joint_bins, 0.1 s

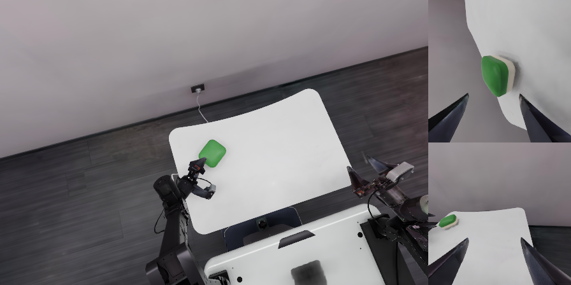R joints 9 6 2 -11 -4 9, 236 -260 203, 93 20 -30, 15 -97 -18, 88. L joints 11 114 45 17 49 136, 402 250 76, 52 -66 -55, -34 43 -84, 87. Camera 330 220 867, 18 -6 -98, -31 -95 0

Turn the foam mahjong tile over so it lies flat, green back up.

128 128 128 128 128 128 255 129 126 128 125 129 129 255
